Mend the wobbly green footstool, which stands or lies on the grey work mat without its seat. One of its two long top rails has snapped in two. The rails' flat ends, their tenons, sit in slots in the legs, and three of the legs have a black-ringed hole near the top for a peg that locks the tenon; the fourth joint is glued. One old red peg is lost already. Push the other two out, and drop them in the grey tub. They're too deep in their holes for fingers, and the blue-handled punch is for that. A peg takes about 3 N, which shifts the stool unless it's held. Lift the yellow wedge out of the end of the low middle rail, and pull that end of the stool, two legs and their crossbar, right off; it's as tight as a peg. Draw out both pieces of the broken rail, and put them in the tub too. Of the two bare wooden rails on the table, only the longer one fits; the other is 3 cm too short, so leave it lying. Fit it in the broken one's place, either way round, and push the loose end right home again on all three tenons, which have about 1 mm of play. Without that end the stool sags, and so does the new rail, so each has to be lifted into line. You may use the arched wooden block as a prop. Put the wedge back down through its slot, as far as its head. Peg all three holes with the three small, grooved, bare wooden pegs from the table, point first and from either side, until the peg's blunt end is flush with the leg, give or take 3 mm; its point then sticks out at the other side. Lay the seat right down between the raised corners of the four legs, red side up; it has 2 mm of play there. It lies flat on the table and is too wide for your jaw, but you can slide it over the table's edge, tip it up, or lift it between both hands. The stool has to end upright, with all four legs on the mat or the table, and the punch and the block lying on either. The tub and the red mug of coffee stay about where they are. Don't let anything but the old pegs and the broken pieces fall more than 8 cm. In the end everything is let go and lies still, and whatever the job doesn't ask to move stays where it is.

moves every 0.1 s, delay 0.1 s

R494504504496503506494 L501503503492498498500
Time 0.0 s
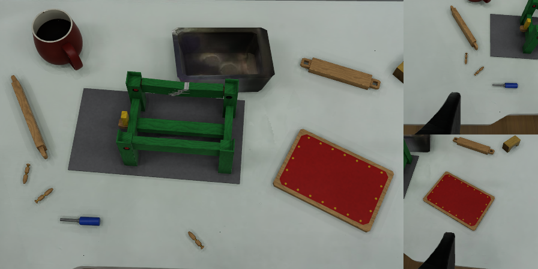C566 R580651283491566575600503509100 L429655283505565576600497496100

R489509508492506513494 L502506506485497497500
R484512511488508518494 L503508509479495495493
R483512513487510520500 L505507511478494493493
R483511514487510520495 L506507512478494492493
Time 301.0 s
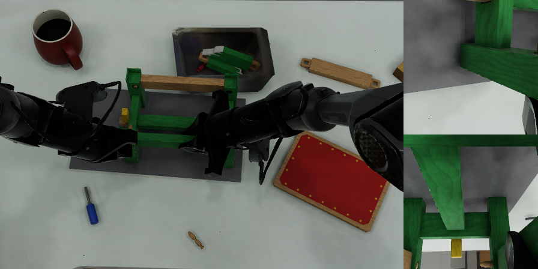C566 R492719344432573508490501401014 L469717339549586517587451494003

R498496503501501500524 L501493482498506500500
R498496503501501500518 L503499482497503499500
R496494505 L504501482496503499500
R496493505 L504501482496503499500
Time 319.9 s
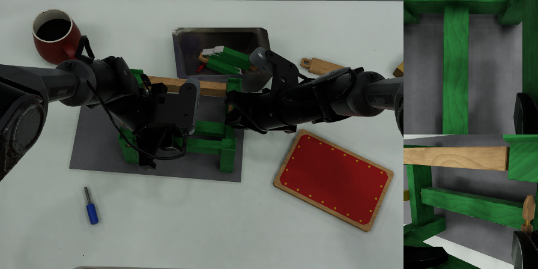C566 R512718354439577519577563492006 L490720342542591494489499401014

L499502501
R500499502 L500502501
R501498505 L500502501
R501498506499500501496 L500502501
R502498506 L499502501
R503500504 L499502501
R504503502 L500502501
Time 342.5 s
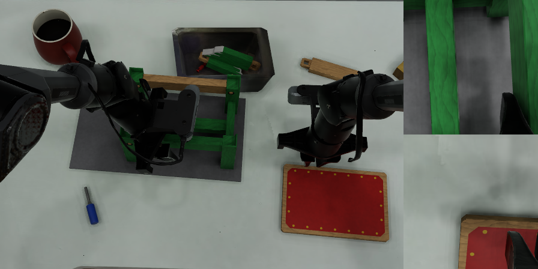C566 R551730339496600497600504496018 L489722341541591493486499401033

R529497487503502510510 L499483507500495498500
R530497486503502510510 L494473509501496498500
R522497492503501507505 L494475509501497498500
R523498492504501507509 L492472507
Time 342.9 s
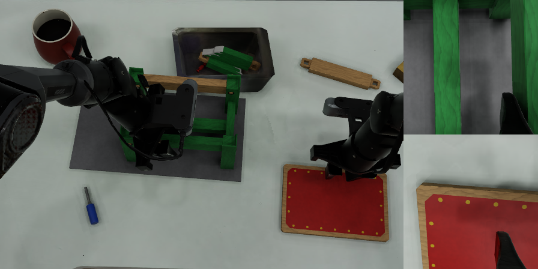C566 R561729332485599498599515493030 L489719342542591494489499401033

R527498490503501507508 L490470506501498500500
R533497485503501508500 L498465503499493500500
R537497483503502509500 L505464500497488500500
R527498488503501506500 L507473499497489500500
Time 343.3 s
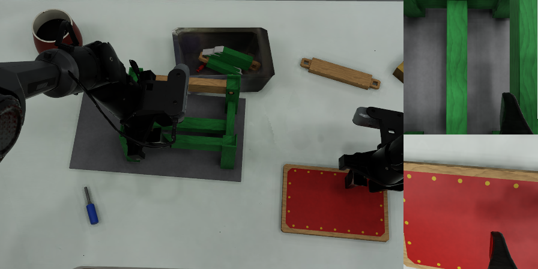C566 R570728327475597500597525492037 L486710344542591495493498400033

R528500488503501506500 L517476496495487500500
R530502485501501507500 L524477494494484500500
R523510487501500506500 L532477492492479501500
R511517492500500504500 L536477493493478501500
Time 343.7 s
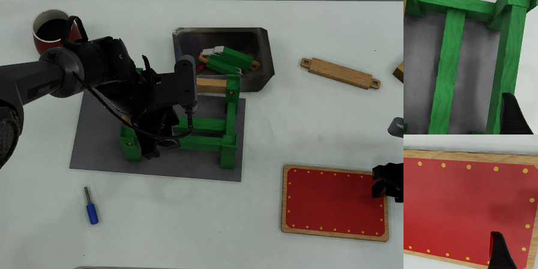C566 R580727323469595503594532490037 L491705341540591495509490401033

R501516495 L538480493493477500500
R499511497 L538483494493477500500
R500506499 L539487494493477500500
R500504500 L539491494493477500500
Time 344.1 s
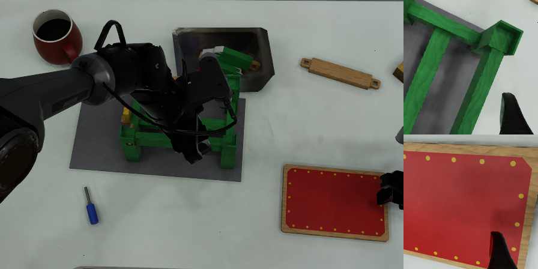C566 R581731321466594503593535491037 L502701337539592496533482407033

R501504500 L539498492492477500500
R501504500 L538503492492477501500
R501503501 L538506493492477501500
R501502501 L537508493492477500500
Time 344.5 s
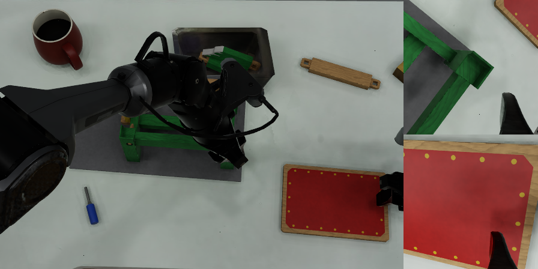C566 R581731321465594503593535491037 L514702333537593496555474421033

L536510493492477500500
L535513494492477500500
L534516496493477500500
L533518498493477500500
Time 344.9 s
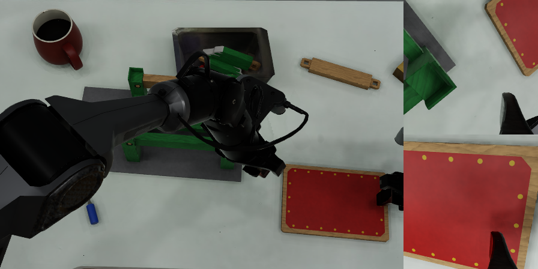C566 R581732321466594503593534490037 L523708328535594495574469440033

L530521499494476500500
L529522499494476499500
L526524500494477499500
L524524501494478499500
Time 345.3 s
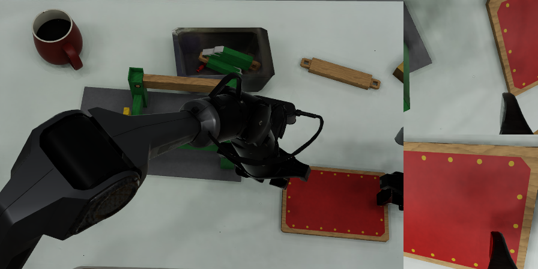C566 R581732321466594503594534490037 L531717325533594494587468464033

L519515503496484498500
L516512504498486498500
L514510505499489498500
L514510505499489497500
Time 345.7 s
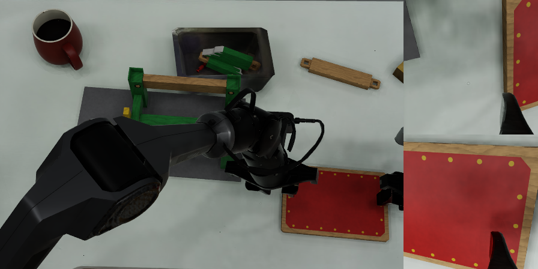C566 R581732321466594503594534490037 L534725324531595494593468482033

L513508504499491497500
L511506505500493497500
L511503505501496497500
L511502506502497497500
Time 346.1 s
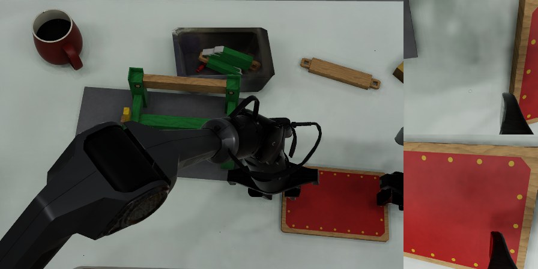C566 R581732321466594503594534490037 L535730324531595494594469490033

L510502506502498497500
L510502506502498496500
L509501505502499496500
L509498505502499496500
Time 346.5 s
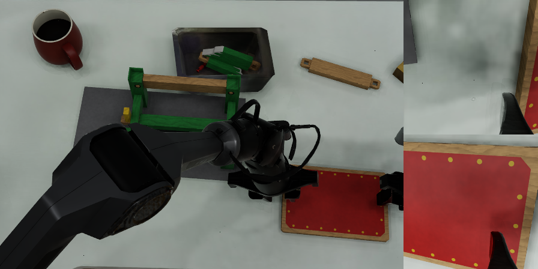C566 R581732321466594503594534490037 L535733324531595494595469491033

L509496506502499497500
L508495506502499497500
L508494506502499497500
L508494506502499497500
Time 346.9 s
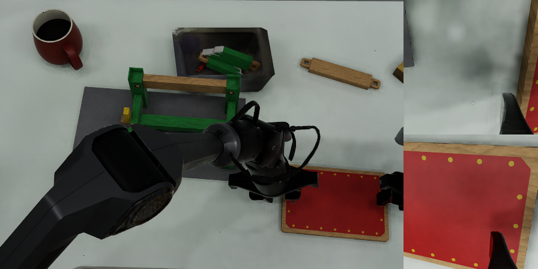C566 R581732321466594503594534490037 L536734324531595494594468491033

L508494506502499497500
L507494505502499498500
L504496503
L502498501
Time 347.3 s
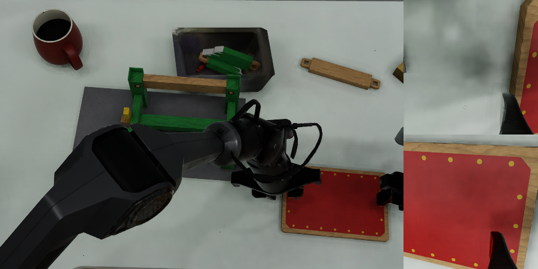C566 R581732321466594503594534490037 L537733325533594495594467491033

L501498500
hold
hold
hold
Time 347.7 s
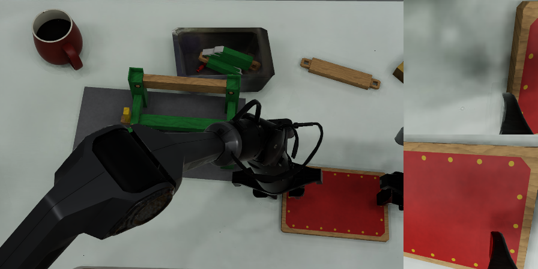C566 R581732321466594503594534490037 L538733325533594496594466492033

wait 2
R498504500 L501503501
R496507500 L502506501
R496508501 L503507501
R496508501 L502510500
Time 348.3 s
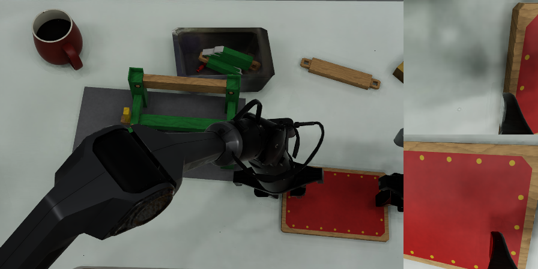C566 R581733321466594503593534490037 L538732325534594496594466492033

R497508502 L501513499
R497507501 L501512499
R497507501 L501512499
R497507501 L501512500
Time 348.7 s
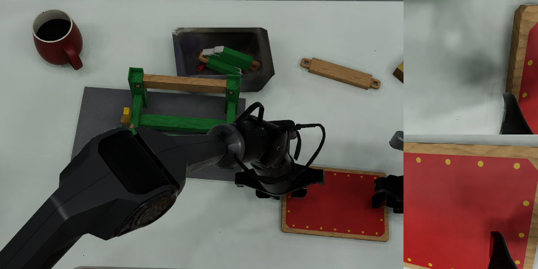C566 R580736321466594503593534490037 L539735325534594496594466491033

R498505502 L501510500
R499502502 L500508499
L499506499
L499505499
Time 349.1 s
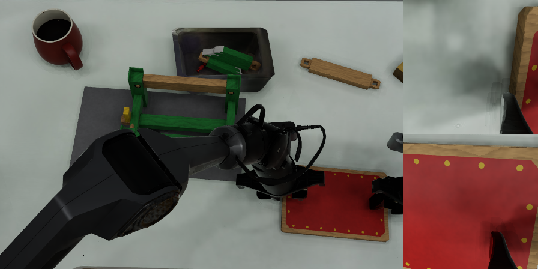C566 R580737321466594503593534490037 L540736326534594496594466491033

L499505499
L499505499
L499504499
L499502500
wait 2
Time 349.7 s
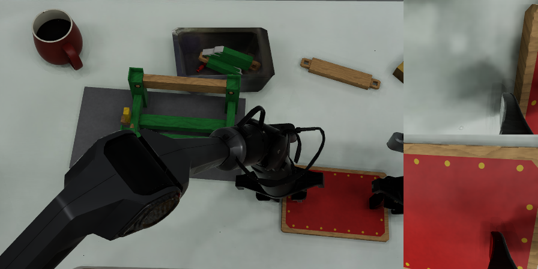C566 R580737321466594503593534490037 L539737325533594496594466491033

hold
R497500501 L502500500
R495500501 L505500500
R493500501 L506500499
R493500500 L506500498
R493500499 L506500496
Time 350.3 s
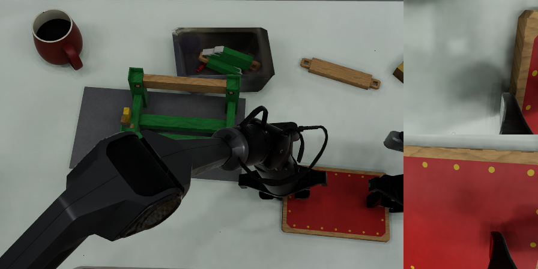C566 R579737322466594503594534490038 L541737326534594497594466492033

R491500499 L508500496
R491500499 L508500496
R491500499 L507500496
R492499499 L507499496
